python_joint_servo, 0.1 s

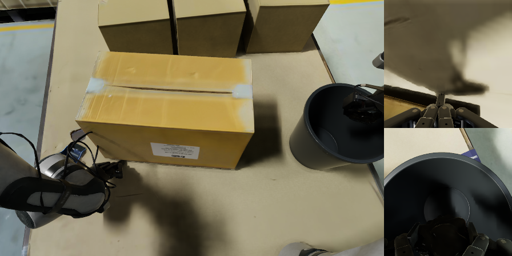R joints 28 -41 -55 -150 -43 127 27, 383 -521 262, 17 -8 -98, -41 -91 0, 71. L joints 19 20 -21 -154 -140 146 -23, 407 216 16, 52 -46 -72, 39 88 -28, 0. Camera 138 -9 864, 40 -5 -91, -13 -99 0
right.servo_j([0.493, -0.717, -0.962, -2.626, -0.758, 2.224, 0.479])
right.gripper.move(0.071)
left.servo_j([0.334, 0.350, -0.371, -2.681, -2.442, 2.553, -0.405])
left.gripper.move(0.000)

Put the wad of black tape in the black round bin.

right.servo_j([0.582, -0.647, -1.083, -2.639, -0.759, 2.267, 0.363])
right.gripper.move(0.032)
left.servo_j([0.322, 0.340, -0.419, -2.631, -2.357, 2.727, -0.576])
